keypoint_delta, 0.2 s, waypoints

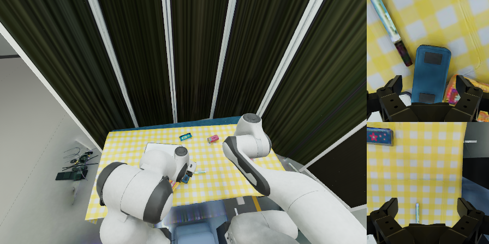R 278 770 409, 2 100 0, 9 0 -100, 85. L -25 1016 403, 0 100 1, -34 1 -94, 76. Camera 1071, -2 75 66, 100 2 0

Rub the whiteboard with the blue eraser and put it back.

L495530502497499493502501501
